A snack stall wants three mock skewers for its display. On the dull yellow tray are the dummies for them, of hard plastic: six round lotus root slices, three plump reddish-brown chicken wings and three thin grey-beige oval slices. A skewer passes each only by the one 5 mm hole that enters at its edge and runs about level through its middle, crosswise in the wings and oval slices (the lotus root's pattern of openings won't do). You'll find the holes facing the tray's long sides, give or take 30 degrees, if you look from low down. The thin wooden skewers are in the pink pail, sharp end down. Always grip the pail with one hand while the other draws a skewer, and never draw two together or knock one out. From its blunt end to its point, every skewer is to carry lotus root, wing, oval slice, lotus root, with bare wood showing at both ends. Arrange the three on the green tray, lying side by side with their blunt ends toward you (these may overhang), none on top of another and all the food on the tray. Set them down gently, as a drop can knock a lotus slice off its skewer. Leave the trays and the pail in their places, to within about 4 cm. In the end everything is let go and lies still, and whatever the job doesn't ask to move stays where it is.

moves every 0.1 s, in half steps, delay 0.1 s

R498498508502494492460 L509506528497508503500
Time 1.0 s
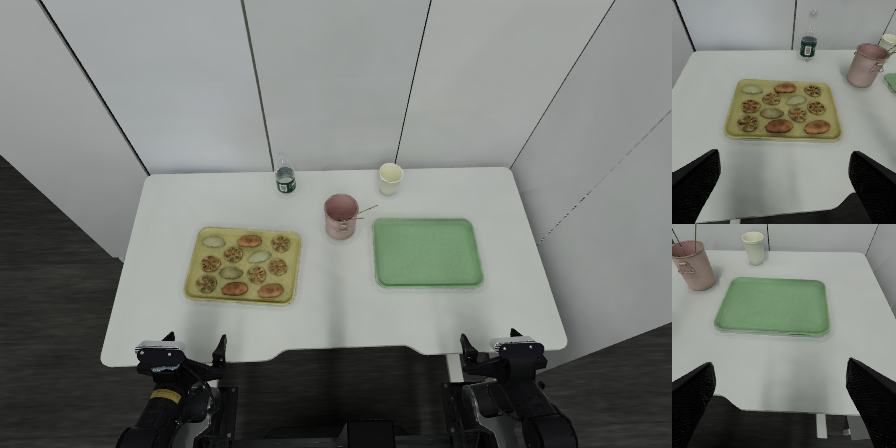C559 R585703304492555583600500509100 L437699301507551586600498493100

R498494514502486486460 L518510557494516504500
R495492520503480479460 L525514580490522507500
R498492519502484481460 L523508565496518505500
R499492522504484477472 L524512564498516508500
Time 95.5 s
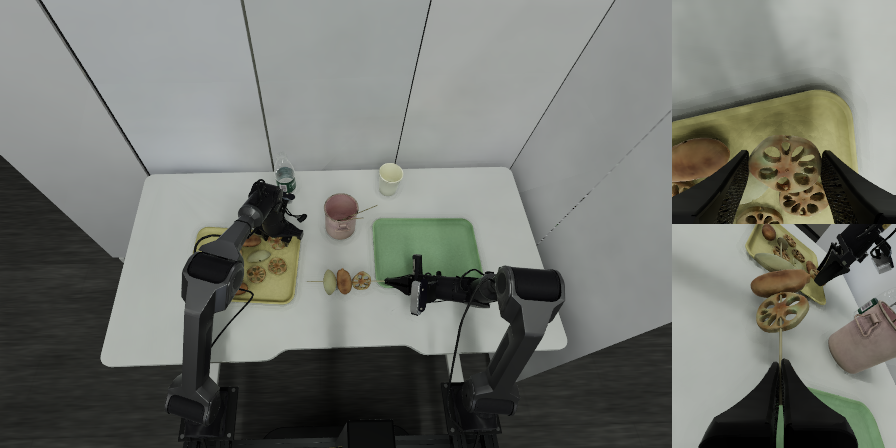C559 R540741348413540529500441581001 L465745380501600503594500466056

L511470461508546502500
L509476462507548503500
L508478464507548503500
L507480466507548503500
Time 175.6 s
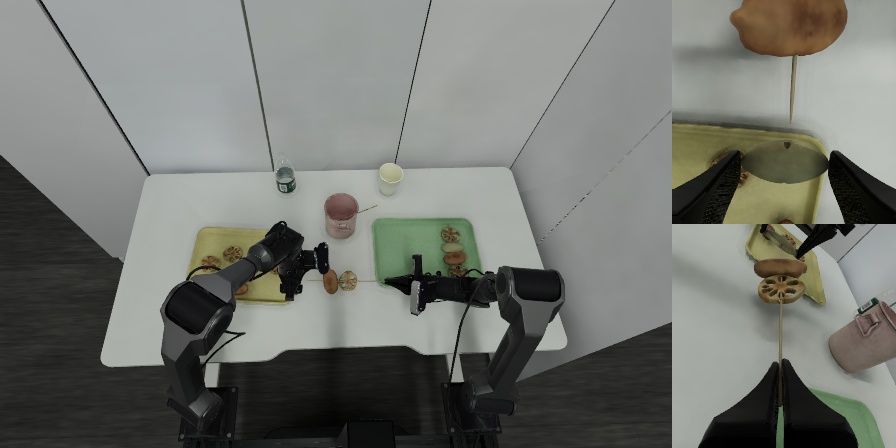C559 R540741348413540529500441581001 L479741348500600501501501400068

L504498500
L507498499498500499500
L510500498
L512500499496502500500
L510500498
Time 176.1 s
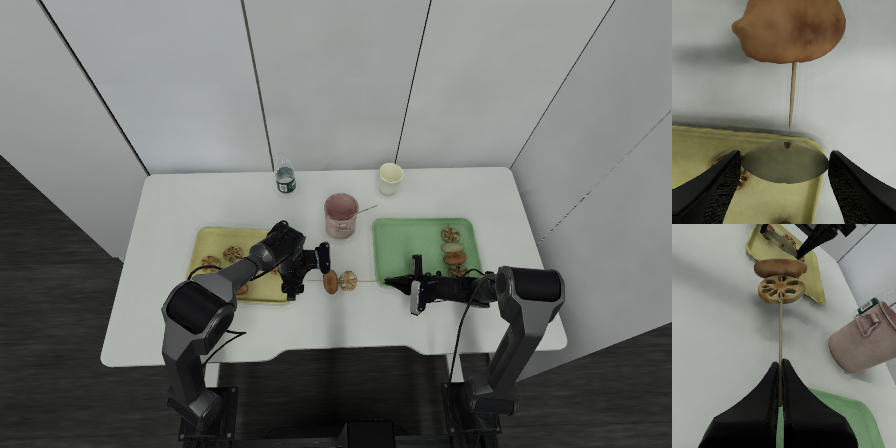C559 R540741348413540529500441581001 L481741348501600500501500400068

L509500500
L507500499
L509500500497500501500
L509500500
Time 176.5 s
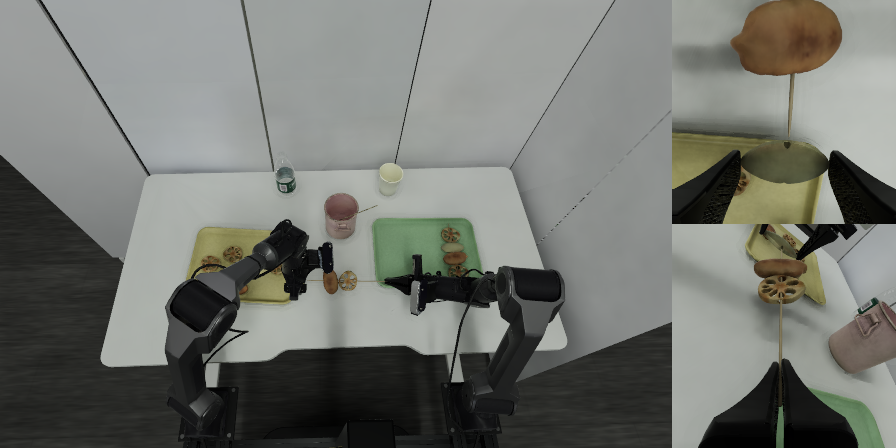C559 R540741348413540529500441581001 L482741348500600499500499400068

L509500500
L509500500498500499500
L509500500496500498500
L512498499
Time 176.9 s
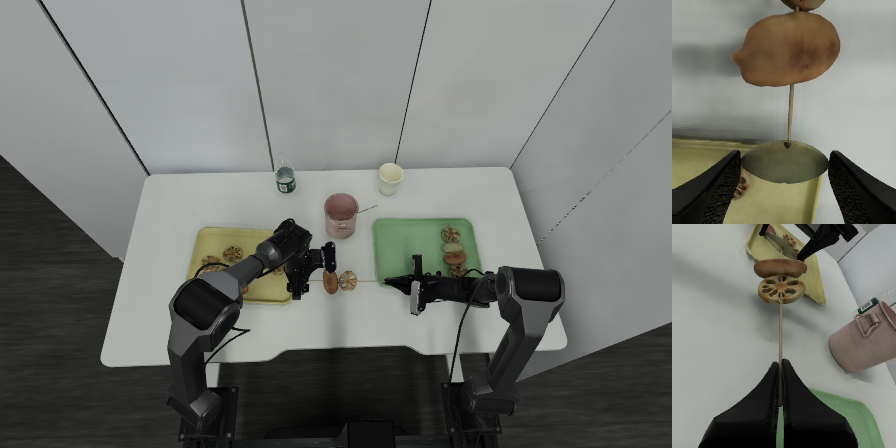C559 R540741348413540529500441581001 L484741348501600497501497400068

L513498500496500500500
L516498499
L521500498502500501500
L527500499514498502500
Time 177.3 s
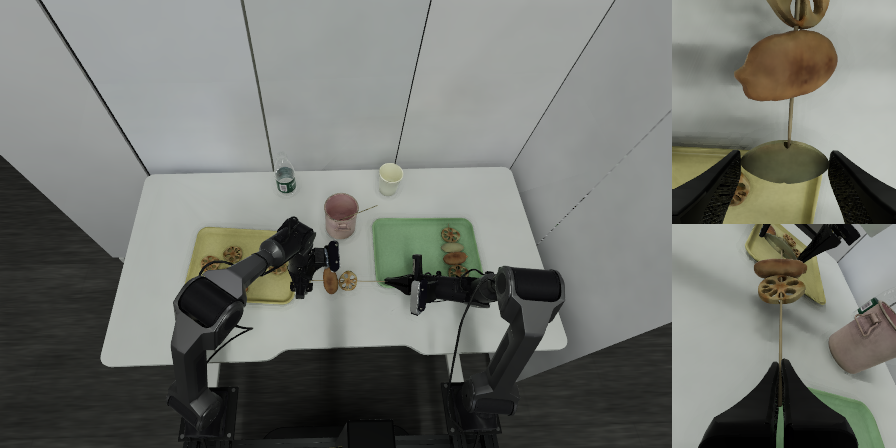C559 R540741348413540529500441581001 L487741348501600496501496400068

L533498500526498501500
L539494502534498502500
L541488501539496502500
L541486501540496505500
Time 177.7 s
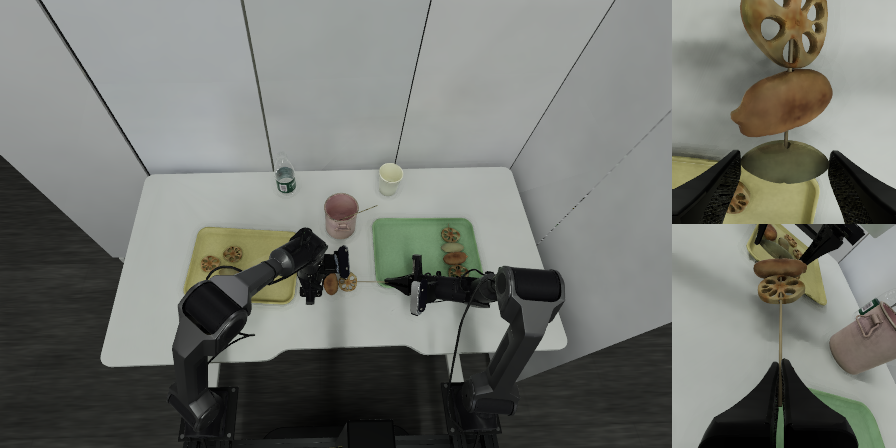C559 R540741347413540528499441581001 L493741347498600509502509400068

L537486501538496504500
L532486502531496503500
L528486502526498501500
L527486504522498499500
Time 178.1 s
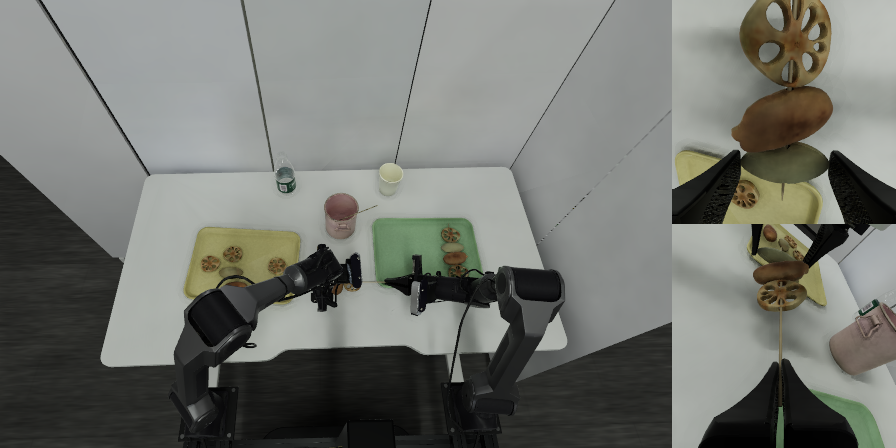C559 R540740347413539528499441581001 L498740347493596525504526403068

L525490503521500498500
L521490503520500500500
L521492503520502500500
L521494503518502499500
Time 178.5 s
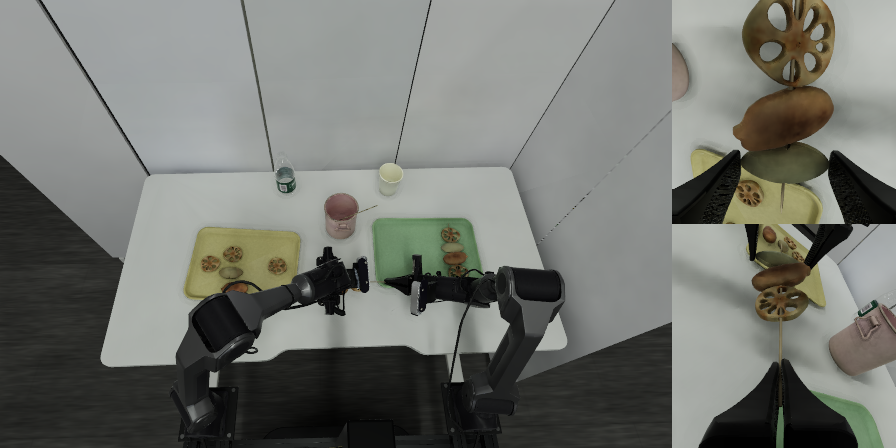C559 R540740347412539528500441581001 L501739346492594534504535406068

L516496503513502500500
L511498505509502500500
L506498505507502499500
L505498504
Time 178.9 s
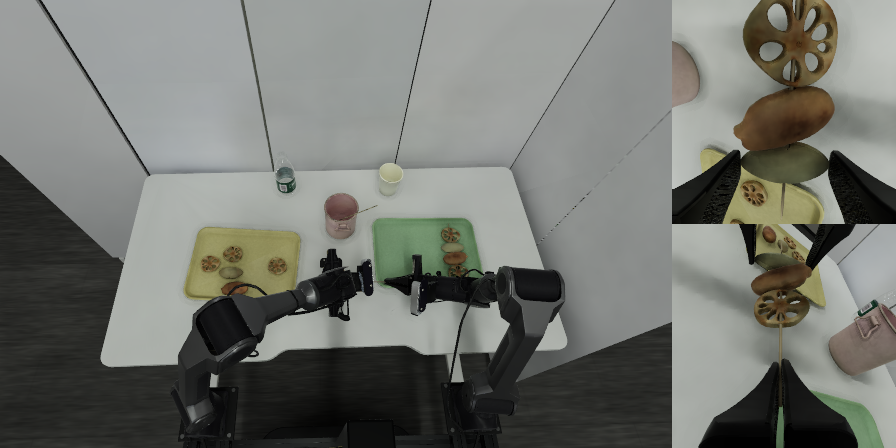C559 R540740347413539528500441581001 L503738346491592539504539408068

L505498504
L503498503
L504498502
hold
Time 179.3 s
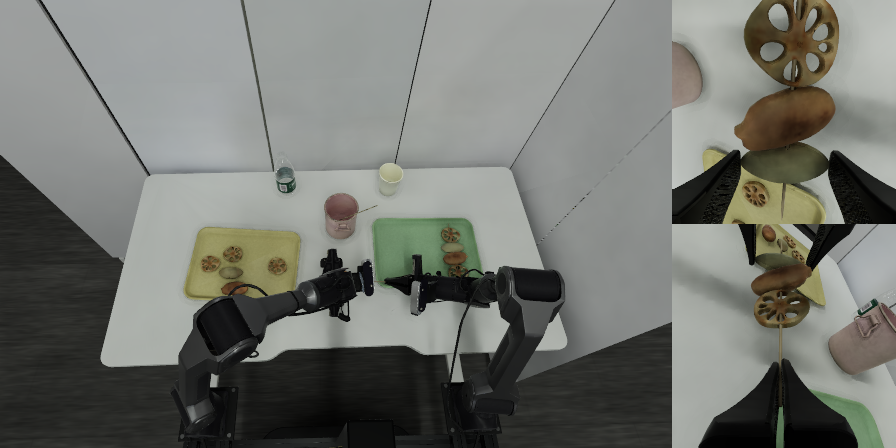C559 R540740347413540529500441581001 L503739347491591540504540409068

hold
hold
hold
hold
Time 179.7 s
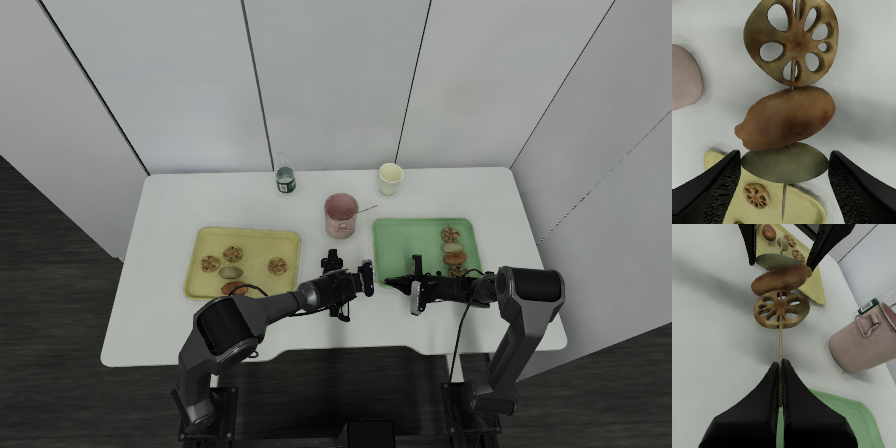C559 R540740348413540529500441581001 L503739347492591540503541409068

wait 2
L500498500500500500516
L500498500500500500516
L500498500498500499509
R496496498 L497502501
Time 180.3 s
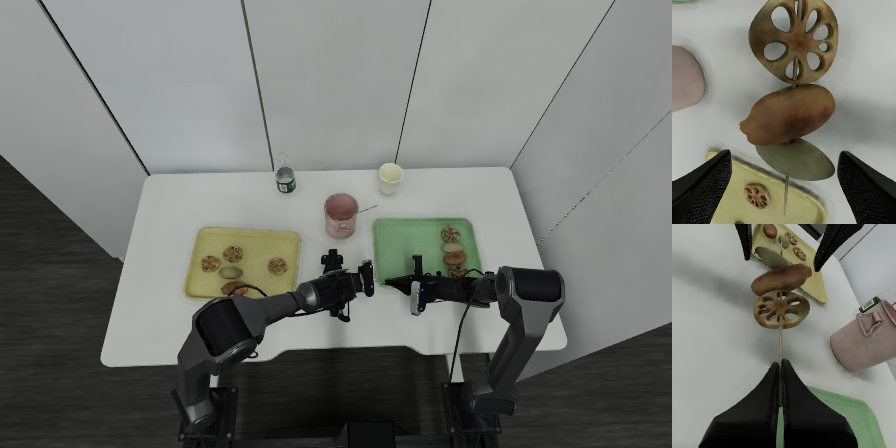C559 R540741348413541529499441581001 L504738347492591541504541409083

R498496499
R498496499
R498496499 L468482494489500499500
R498496499 L439462485480498500500
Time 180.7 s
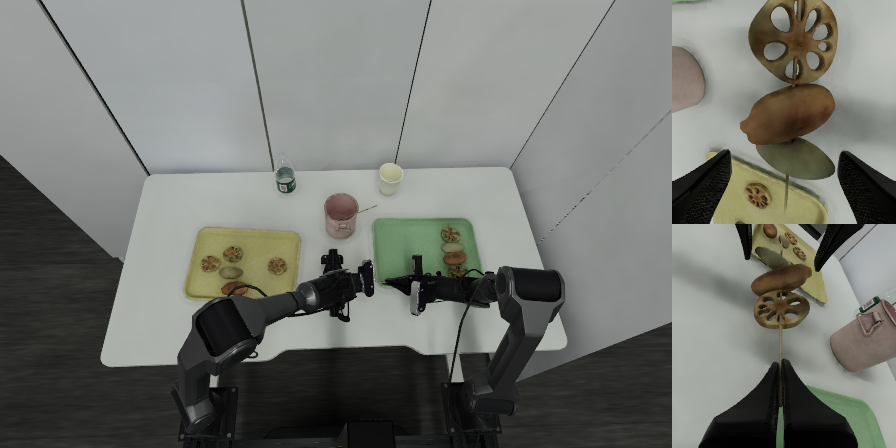C559 R540741348413541529499441581001 L503737347493591540503540408083

R498496499 L416458486469494501500
L407466486460488501500
L433486487468492503500
L441494499478480499500
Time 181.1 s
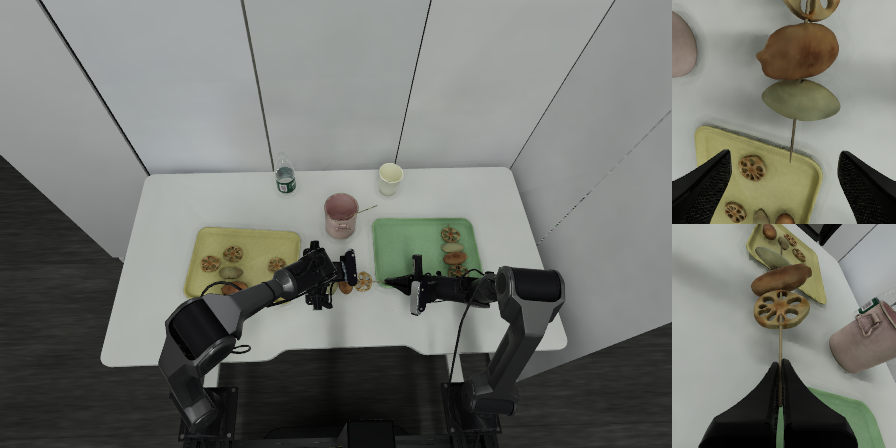C559 R540741348413540529499441581001 L490731345492597523509523403083

L439500509486468498500
L435506521486458496500
L436512526487452494500
L445516528489450495500
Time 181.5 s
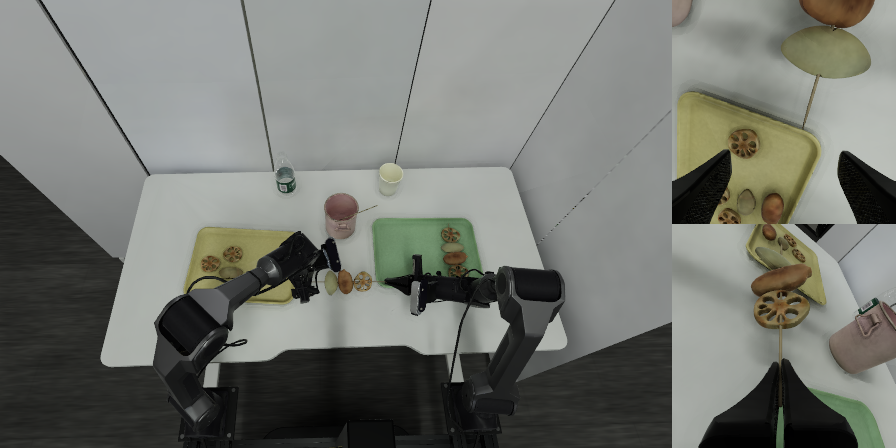C559 R540741348413540529500441581001 L481731349492598516527517405083

L453520531490448493500
L459526532490448493500
L464528532490448493500
L468530532490448493500
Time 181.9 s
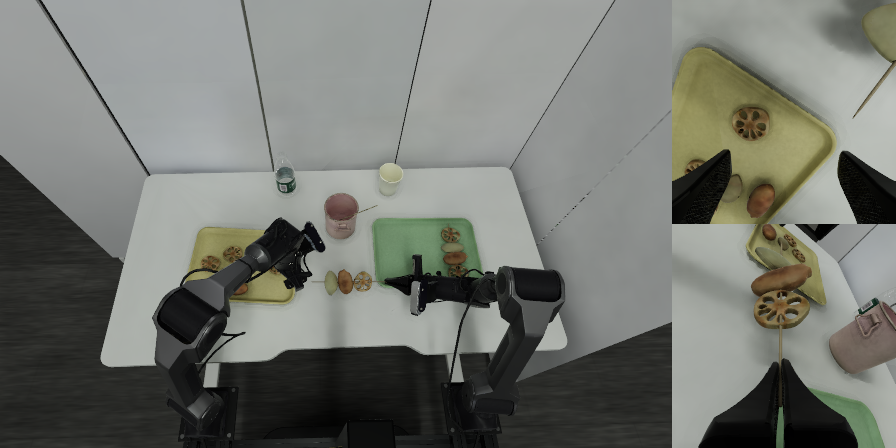C559 R540741348413540529500441581001 L473734354492599510552513416083

L471530531490448493500
L474532528491448491500
L478530525491450491500
L485522518492464494500
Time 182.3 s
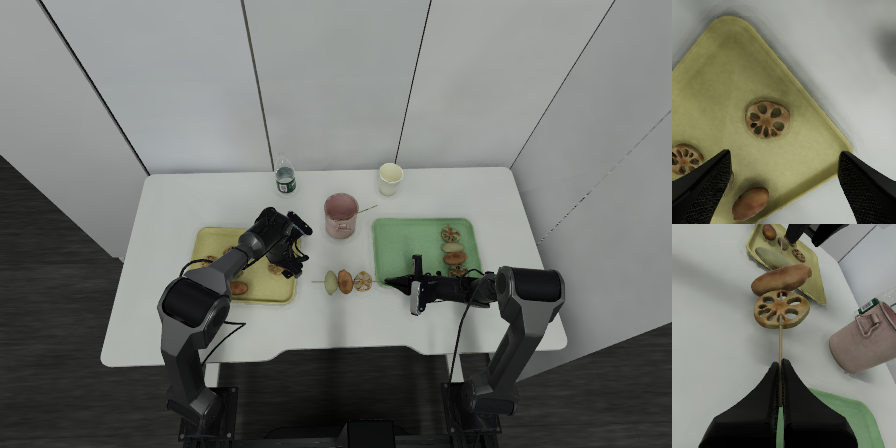C559 R540741348413540529500441581001 L469738360495600505574507433083

L491520516492468494500
L493520515494470495500
L492522512493468497500
L492518507493476497500
